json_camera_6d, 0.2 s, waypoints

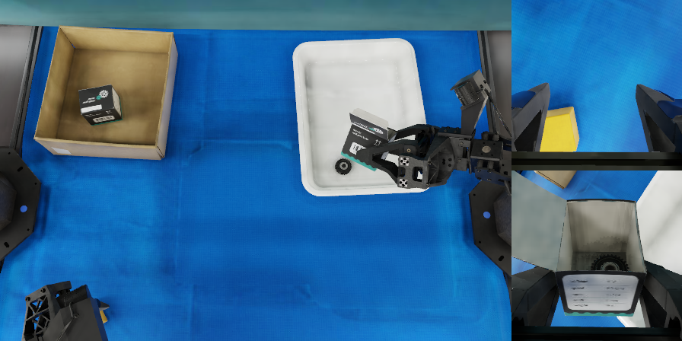R 175 -32 708, -85 -14 51, 52 -34 78, 47. L -204 223 648, 44 9 89, 38 89 -27, 61. Camera 801, -1 -30 -95
{"right": {"position": [0.175, -0.032, 0.708], "rotation": [-0.064, -0.932, -0.358, 0.522, -0.337, 0.784], "gripper": 0.047}, "left": {"position": [-0.204, 0.223, 0.648], "rotation": [0.815, -0.457, -0.357, 0.377, 0.885, -0.271], "gripper": 0.061}}

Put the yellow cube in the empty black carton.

{"right": {"position": [0.181, -0.046, 0.728], "rotation": [0.021, -0.972, -0.233, 0.574, -0.179, 0.799], "gripper": 0.042}, "left": {"position": [-0.231, 0.222, 0.660], "rotation": [0.808, -0.489, -0.329, 0.427, 0.870, -0.247], "gripper": 0.060}}
